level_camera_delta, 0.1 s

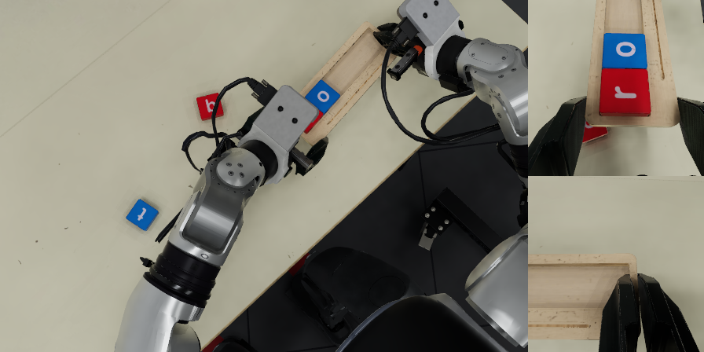R 153 753 355, -63 56 54, 65 2 76, 6. L 47 756 233, 51 63 58, 75 0 -66, 62. Camera 845, 0 98 22, 100 0 0

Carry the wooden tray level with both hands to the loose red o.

R477504478499504498494 L475503481499505501459
